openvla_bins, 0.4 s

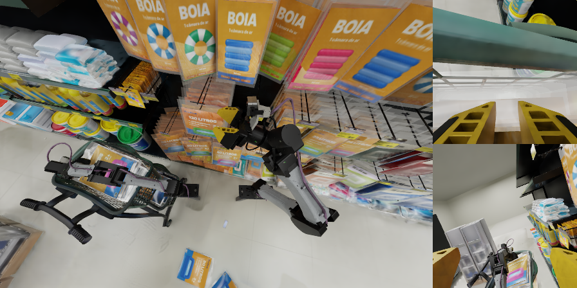R 9 -68 395, -92 -35 -17, 13 -69 71, 87. L -848 125 862, -53 -12 84, 38 -92 11, 21. Camera 1731, -1 -43 -90

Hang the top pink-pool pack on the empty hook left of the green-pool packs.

128 128 128 128 128 128 237 150 140 125 128 127 128 55
